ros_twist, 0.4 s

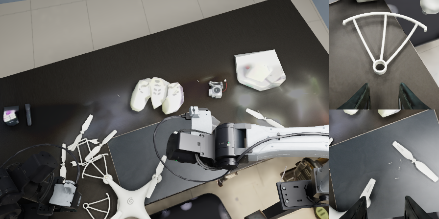R 127 -65 178, 46 24 -86, 3 -97 -25, 37. L 21 269 37, -19 -57 -80, -97 22 7, 30. Camera -162 13 1010, 43 -3 -90, -8 -100 -1

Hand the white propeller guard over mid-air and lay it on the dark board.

right_twist: {linear: {x: 0.000, y: 0.000, z: 0.000}, angular: {x: 0.00, y: 0.00, z: 0.00}}
right_gripper: {position: 0.036}
left_twist: {linear: {x: -0.003, y: -0.017, z: -0.029}, angular: {x: -0.02, y: 0.00, z: 0.02}}
left_gripper: {position: 0.029}
